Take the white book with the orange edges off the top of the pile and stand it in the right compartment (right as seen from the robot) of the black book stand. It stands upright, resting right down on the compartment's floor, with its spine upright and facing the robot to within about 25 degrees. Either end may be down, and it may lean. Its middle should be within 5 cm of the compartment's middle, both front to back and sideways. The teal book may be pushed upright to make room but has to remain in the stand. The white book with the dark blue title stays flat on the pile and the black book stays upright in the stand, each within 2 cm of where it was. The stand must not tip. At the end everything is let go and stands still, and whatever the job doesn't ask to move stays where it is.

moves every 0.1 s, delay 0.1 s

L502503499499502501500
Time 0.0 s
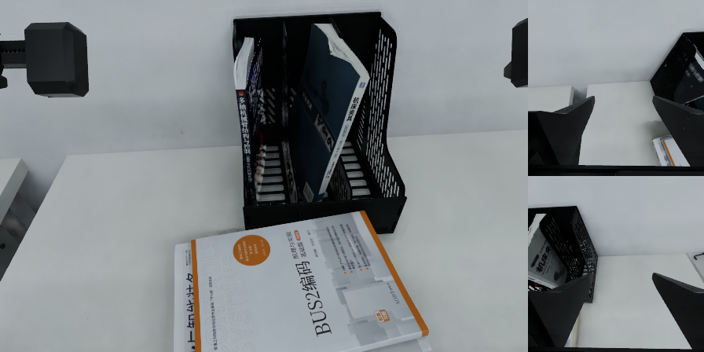C545 R581552342497565576600503502087 L435549338502565576600500498087

L508510497496506503500
L516521494493513506500
L523531490490519509500
L529539485487525512500
L532544479485529513500
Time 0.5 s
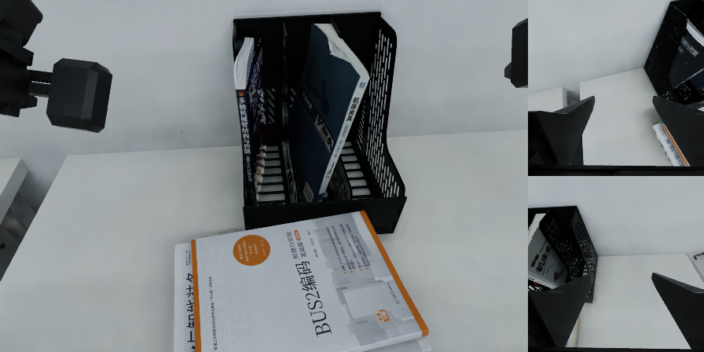C545 R581552342497565576600503502086 L442558335510573567597507477087

L533545472485533513500
L534545467485536512500
L532545462485538510500
L529542459486538509500
L525537458487536507500
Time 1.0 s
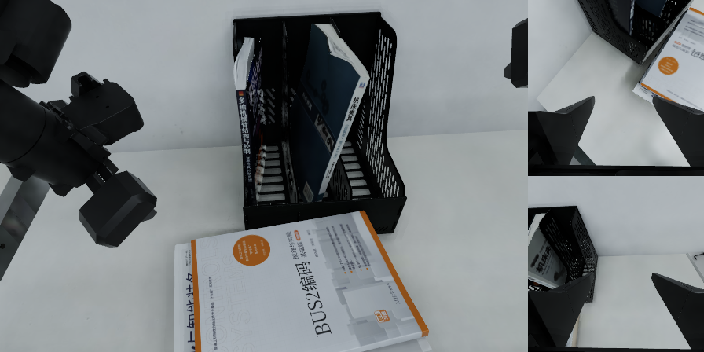C545 R581552342497565576600503502086 L458579318526590534563510423087

L521532459489534505500
L516526462490530503500
L511520467492525502500
L507514475494518502500
L504508485496511501500
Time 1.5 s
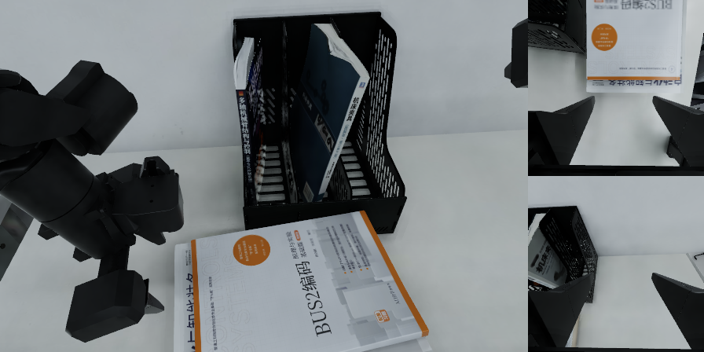C545 R581552342497565576600503502086 L467592299530595502516497401087

L501503495499504500500
hold
hold
hold
hold
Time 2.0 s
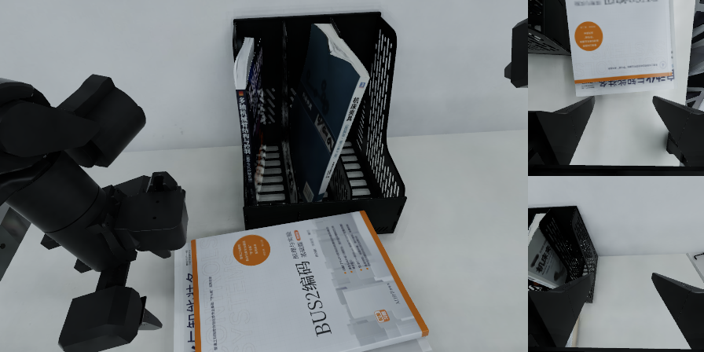C545 R581552342497565576600503502086 L467594297530595498510495401087

R497501498500500501500
R489505494500499504500
R479511487501499509500
R470517480501498513500
R464524474500497517500
R460529468499497519500
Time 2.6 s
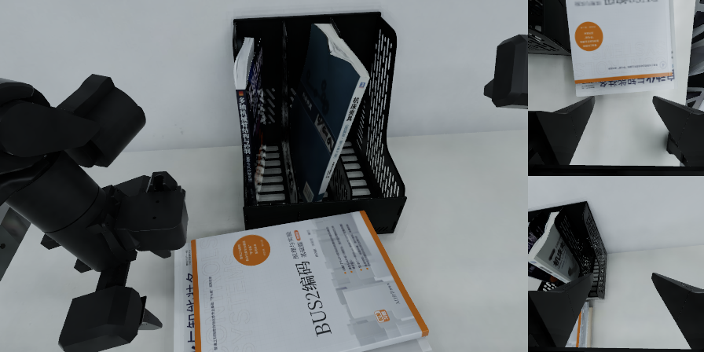C545 R572558336487563576599516503086 L467594297530595498510495401087

R459534463498497521500
R460537460496496522500
R464539459495495522500
R468540459494495521500
R472540461492495520500
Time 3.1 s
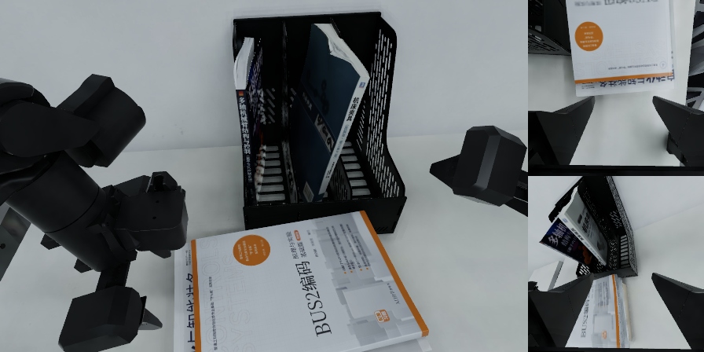C545 R553575317461558572587550506086 L467594297530595498510495401087

R477536466492496517500
R483531472493496514500
R488523479494497510500
R493515487496498506500
R496505494499499503500
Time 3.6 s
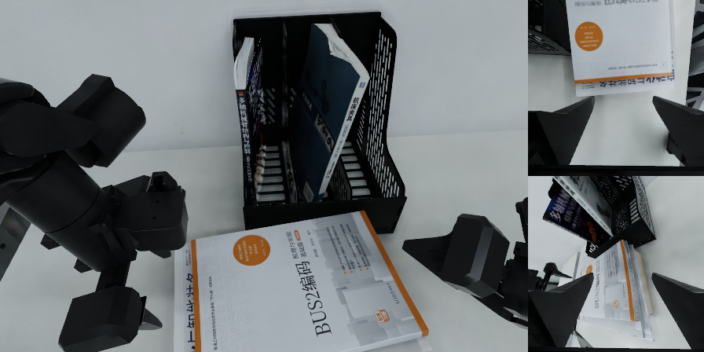C545 R543590302444554563572570504086 L467594297530595498510495401087

hold
hold
hold
hold
R498504503 L502504499
R496509505 L504508499
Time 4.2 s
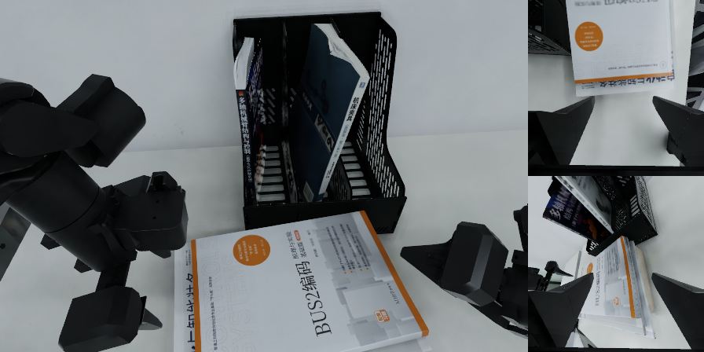C545 R543591302443553563570571504086 L467594297530595498510495401087

R494513506 L505510499
R495512506 L504510499
R495512506 L504510499
R495513506 L505511499
R494512506 L505511499
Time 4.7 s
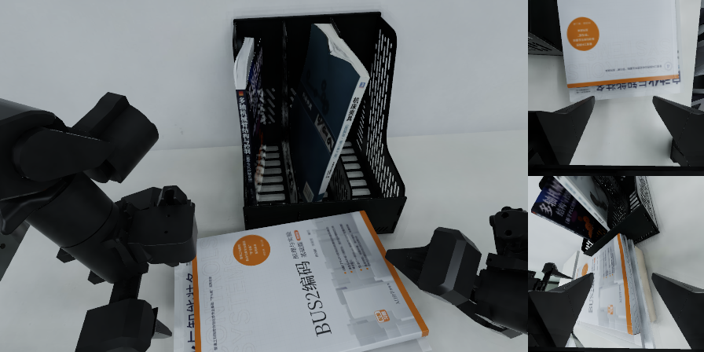C545 R540597304443553562570571504086 L469598296530595499510496401087

R495512506 L505510499
R496510505 L508507500
R497506503 L511505501
R498505502 L512503502
R499505502 L509502502
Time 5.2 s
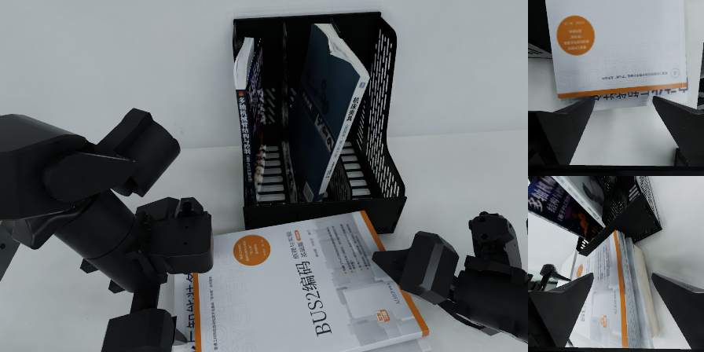C545 R538602307443553563570571504086 L473602296530596499510495401087

R499502501 L508501502
L508500502
L509500502
L509500502
L508499503
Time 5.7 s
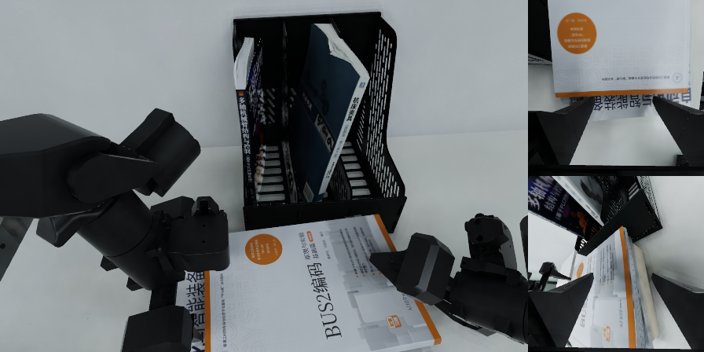C545 R538603307443553562571571504086 L477603297529596499510496401087

L506499502
L506500502
L506500501
L505500501
L505499501
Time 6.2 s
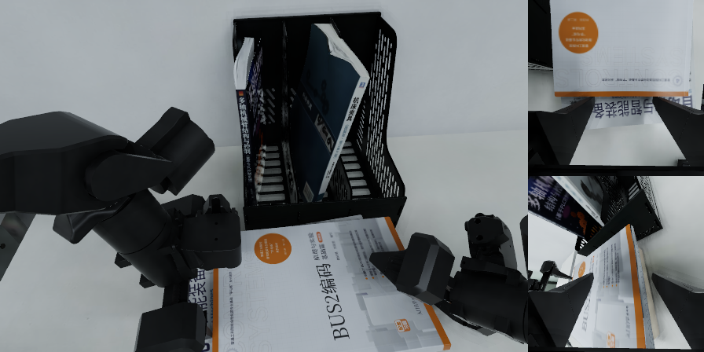C545 R538602307443553562570571504086 L479603298529596499510496401087

L505499502
L505500502
L505500502
L505500501
L505499502
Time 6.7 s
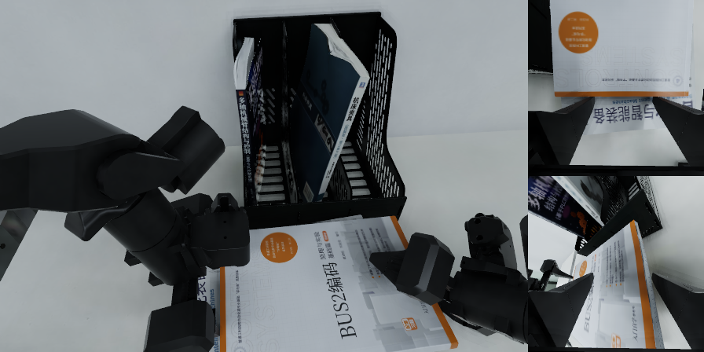C545 R538602307443553562571571504086 L482603298529596499510495401087

L504500501
L504499501
L505500501
L504500501
L502499501
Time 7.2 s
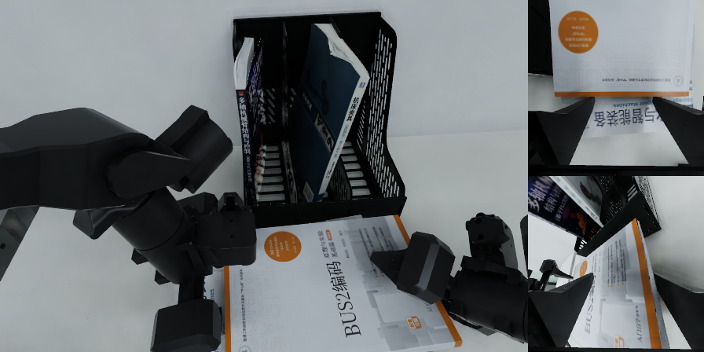C545 R538602307444553563571571504086 L483603298528596499510496401087

L502499501
L502499501
L502499500
L502499501
L502499501
L502499500
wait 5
R499495499500500500495
R497489499500500500495 L502499501
R495485499
R496484500500500501500
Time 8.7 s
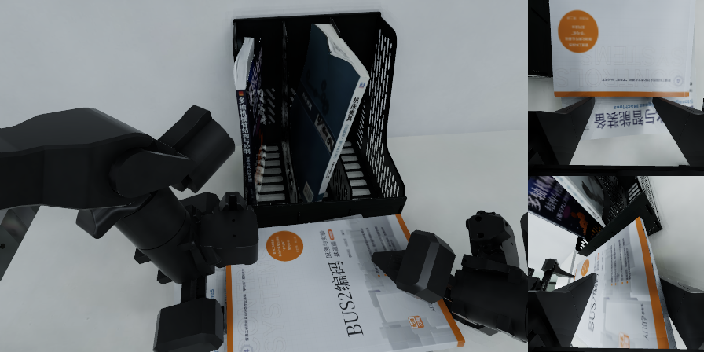C545 R538601307444554562571570503081 L483603299528596499510496401087

R496483499
R497483500
R498482500501499502500
R498482500
R498483500
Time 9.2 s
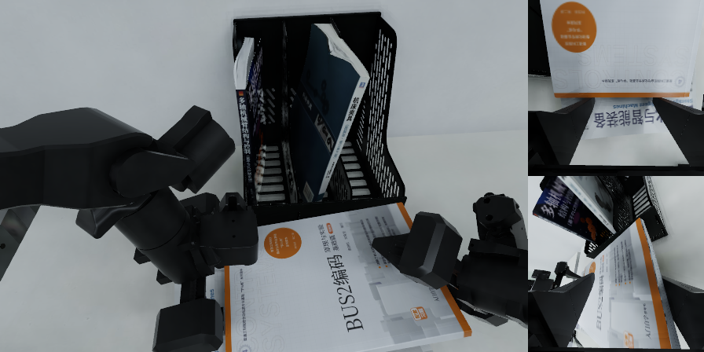C545 R537593307443554563571571503083 L483603298528596498510495401087

R499483500
R499483500500500502491
R497483500500500502491
R497483500
R496482500
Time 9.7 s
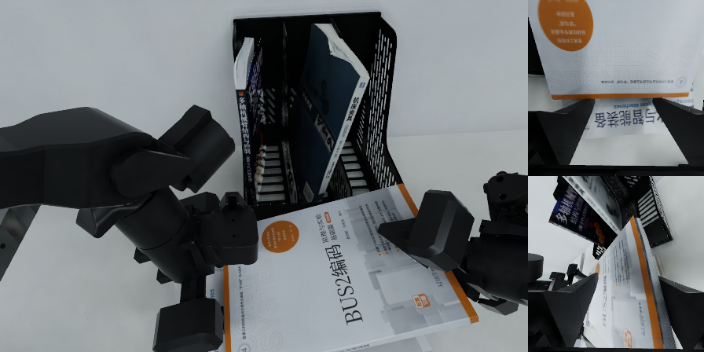C545 R536586307442553562569572503074 L483603299528596499510496401087

R497484500
R496485500500500502491
R495485500500500502492
R494484500
R494484499
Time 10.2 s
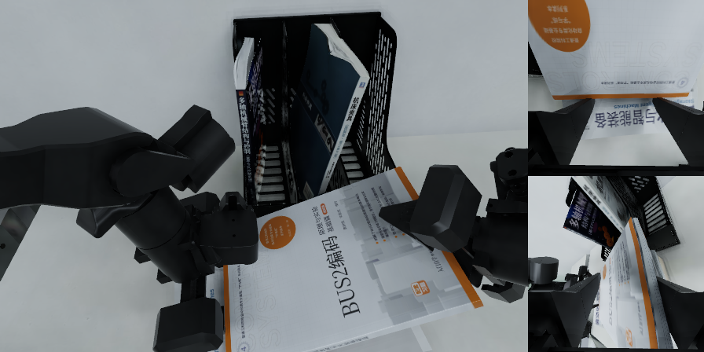C545 R534578307442552563568573503067 L483603299528596499510496401087

R495485499
R494486499500500501489
R493486499500500502490
R493486500
R493486500
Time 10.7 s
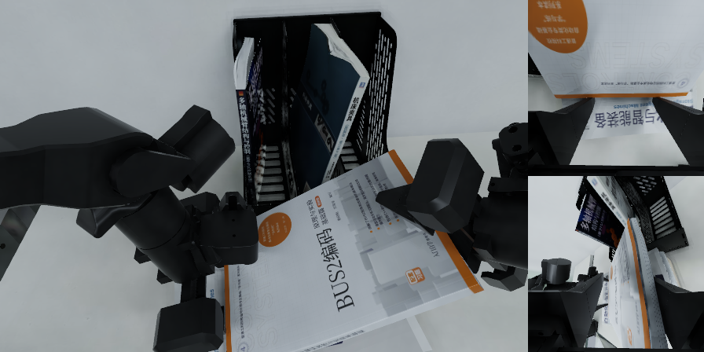C545 R531571307441551563567574504058 L483603299528596499510496401087

R493486500
R493487499500500501490
R492487499500500501490
R491487499
R494489500
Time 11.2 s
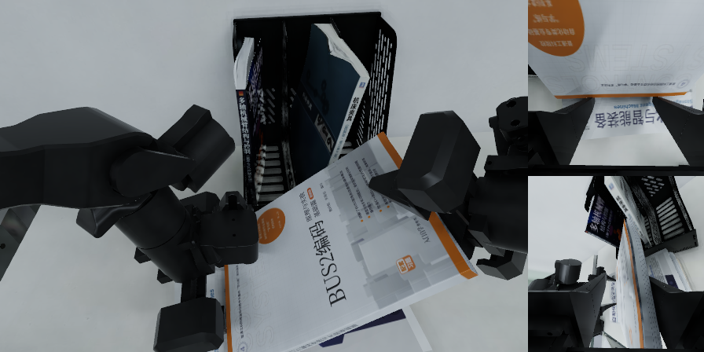C545 R527565306440550562566575504049 L483603299528596499510496401087

R494491500500500495460
R493493500501500489460
R498489499502499489465 L498497500
R505487499502499491485 L496496499
R508486498502499493487 L494495499
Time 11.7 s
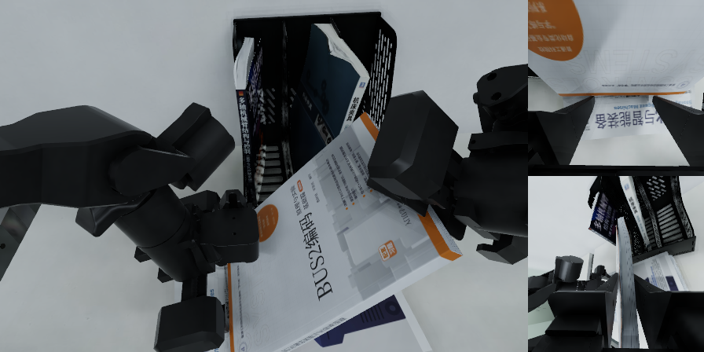C545 R525561306445557562575566506013 L484602299530595499510496401087

R509486498502499494487 L492496498
R508487499502500494487 L493495499
R508485499503500494490 L494495499
R509484499503499494490 L494495499
R509484499502499494490 L493496499
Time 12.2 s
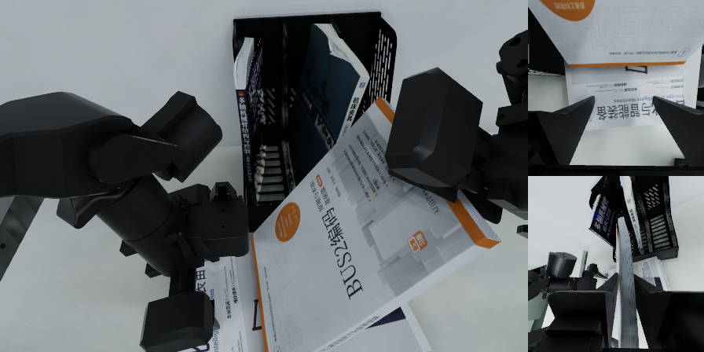C545 R529555304451562562582556509013 L481599299530595499510496401087

R509485500502500494490 L493496499
R508485499502500495490 L493495499
R509485501503499493490 L493495499
R510485503503499492490 L493495499
R510485503503499492490 L493495499
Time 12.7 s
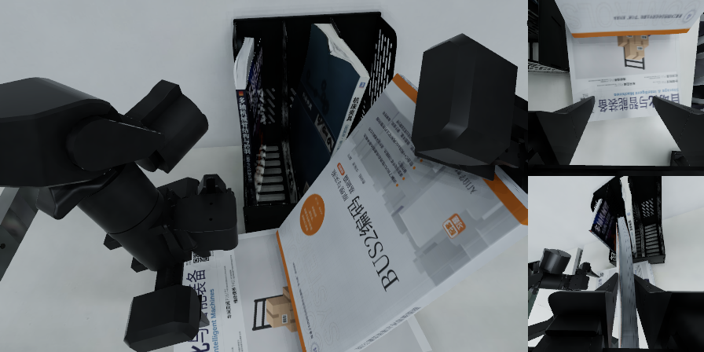C545 R533549304457566562588546513013 L479596298530595499510496401087

R510486503503499492490 L493495499
R509487503503499493490 L494496499
R509487505503499493490 L494495499
R509488507503499492490 L493495499
R509489507503499492490 L493495499
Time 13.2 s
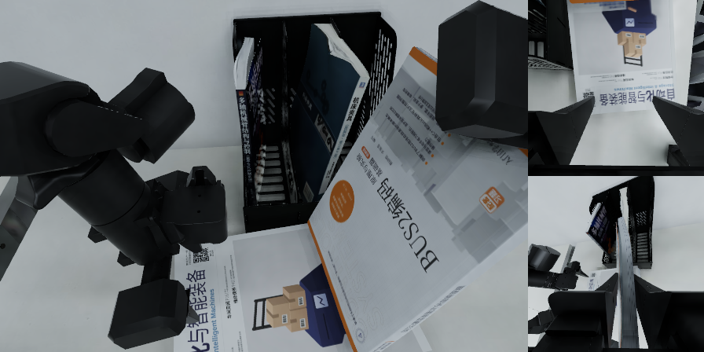C545 R537543306465569564593533516013 L477593298530595499510496401087

R509490507502499493490 L493496499
R508490506502499493490 L494496499
R505493504502500496490 L496498499
R505494504502500497490 L496498499
R506494505502500496490 L495498499
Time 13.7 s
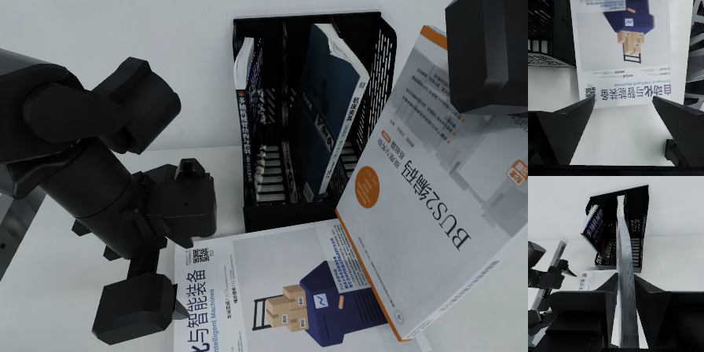C545 R540540308471571564596521519013 L475591298530595499510496401087

R506492505502500495490 L495497499
R506493505502500495490 L496498499
R505494504502500496490 L496498499
R505494504502500497490 L496499499
R504494503501500497490 L496499499
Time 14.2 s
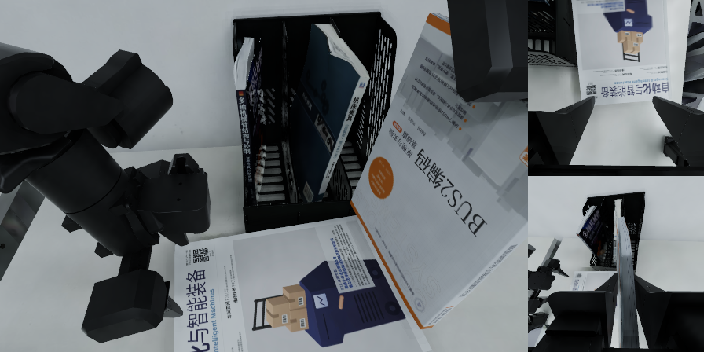C545 R542538310476572565597514521013 L473589298530595499510496401087

R504495503501500497490 L497499499
R504495503 L497499499
R504495503502500498490 L497499499
R504495503 L497500499
R503495502501500498490 L497500500
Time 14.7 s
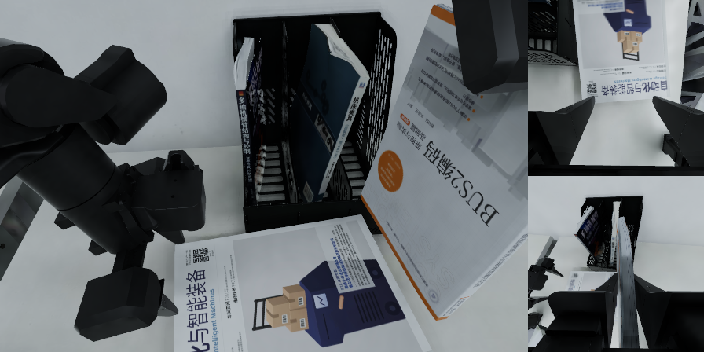C545 R544536311478572566597509522013 L472588298530595499510496401087

R504495503501500497490 L498501499
R504495503502500497490 L498501499
R504495503502500497490 L499502499
R504495503 L499502500
R504494503501500498490 L498501499
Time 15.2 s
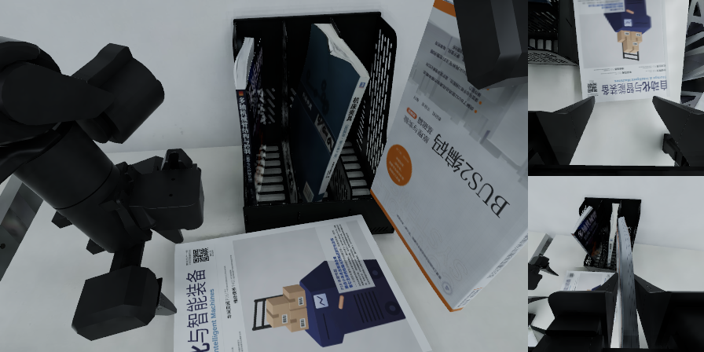C545 R545535313481572566597505523013 L472587298530595499510496401087

R504496502501500498490
R502496501
R502498501
R502498501
R501498500
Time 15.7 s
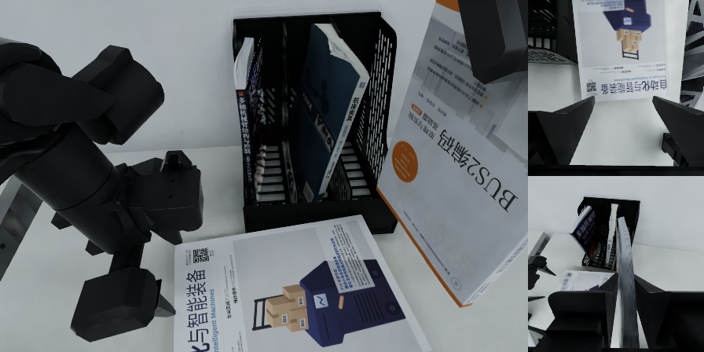C545 R546534313482573566597502523013 L472588298530595498510495401087

hold
R501498500
hold
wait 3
R497497511502501500490
R488492539505505501490
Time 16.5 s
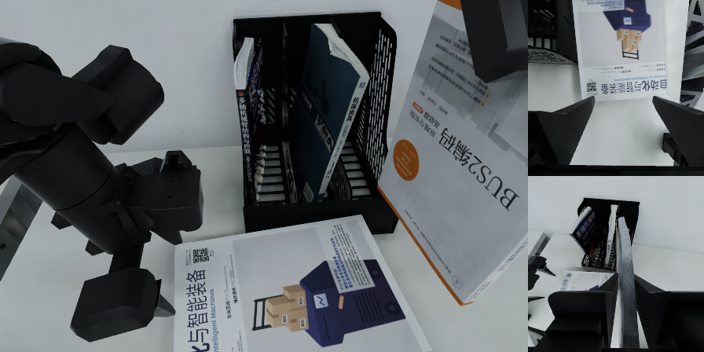C545 R546534314482572567597502523013 L472588298530595499510495401087

R482490572508509502490
R484493592510512502490
R491497589510511501490
R498500562507508500490
R500500526503503500490
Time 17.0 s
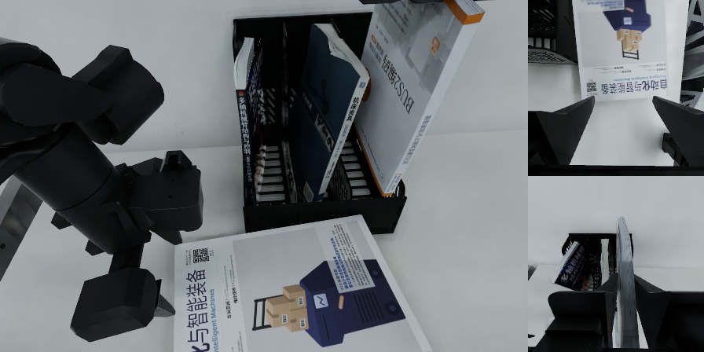C545 R540533349493562578600502508013 L472588298530595499510495401087

R500500505
hold
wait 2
R500505503
R500510506498500501490
R500513507
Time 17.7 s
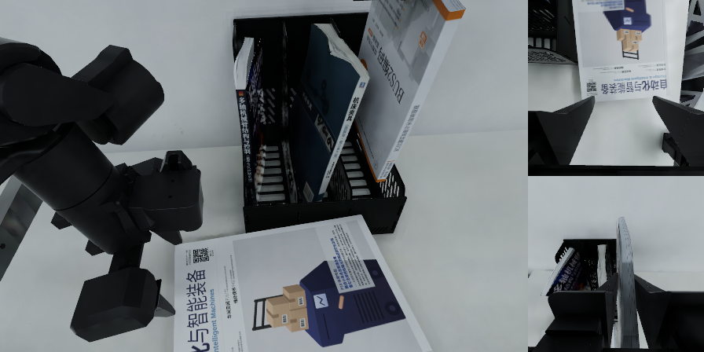C545 R540534354494561579600502506013 L472588298530595499510495401087

R500513508498500501490
R501513508498500500490
R501512507497500500490
R500513507497501500490
R500514508497501501490
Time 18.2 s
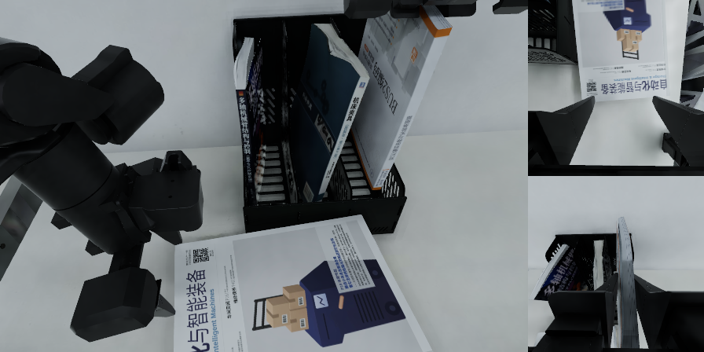C545 R541540357494565576600503506013 L472588298530595499510495401087

R500514508
R500513507498500501490
R500513507498500500490
R500513507497500500490
R500513508
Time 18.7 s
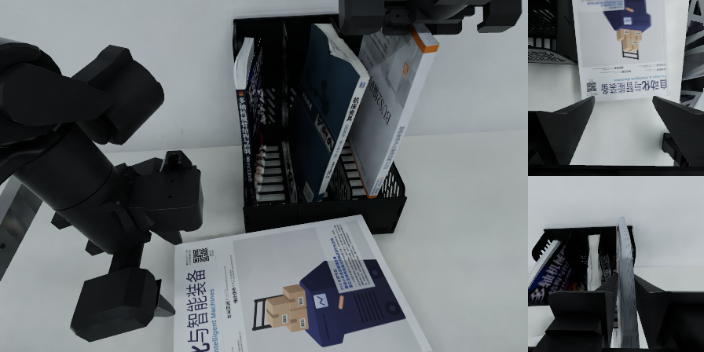C545 R541547361494568573600504505013 L472588298530595499510495401087

R500512507498500501490
R500511506498500501490
R500509505
R501508504498500500490
R500508503
